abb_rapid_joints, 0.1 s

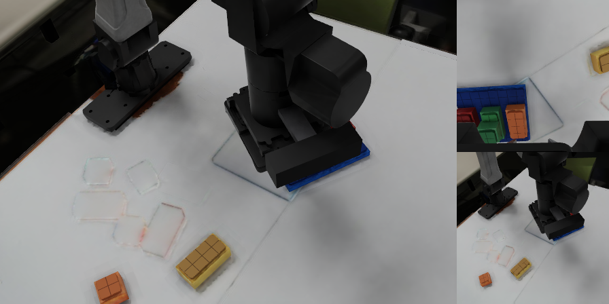R joints -8 103 79 -68 0 22, 279 -22 92, -3 1 -100, -50 -86 1, 40. Camera 557 -349 605, -45 42 -79, 78 61 -12
MoveAbsJ [-8.0,102.9,79.3,-68.2,-0.3,22.2], vmax, fine, tool0;
g_MoveTo 40.5;

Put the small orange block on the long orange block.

MoveAbsJ [-13.3,101.7,80.0,-69.4,-0.2,13.9], vmax, fine, tool0;
g_MoveTo 55.5;
